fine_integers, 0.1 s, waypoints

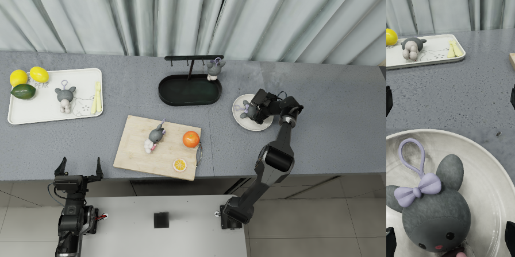R 432 -419 51, 44 21 -87, 78 -57 25, 90. L 182 289 71, 99 4 -11, 3 -100 -7, 106. Camera -122 -1 984, 43 -12 -89, -4 -99 12
43230,-41940,5137,26517,14404,7890,9003,18160,28905,7073,-22893,274,-20451,10640

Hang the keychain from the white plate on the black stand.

42689,-40099,3761,27178,14803,8040,8934,18163,28900,7077,-22893,274,-20457,10640
